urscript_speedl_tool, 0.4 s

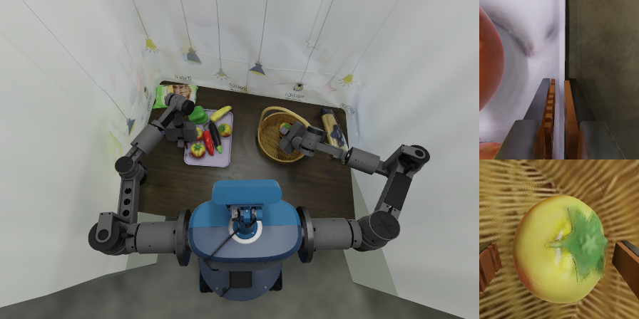R 235 1112 513, -8 77 63, 58 -48 66, 68. L -250 1152 449, 2 96 -29, -100 4 6, 5. Camera 1173, 1 95 32, 100 -1 0

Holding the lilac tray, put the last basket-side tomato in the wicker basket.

speedl(in_tool([0.132, -0.067, -0.130, -0.07, 0.02, 0.24]), a=5) # right
rq_move(0) # right
speedl(in_tool([0.000, 0.000, 0.000, 0.00, 0.00, 0.00]), a=5) # left
rq_move(255) # left
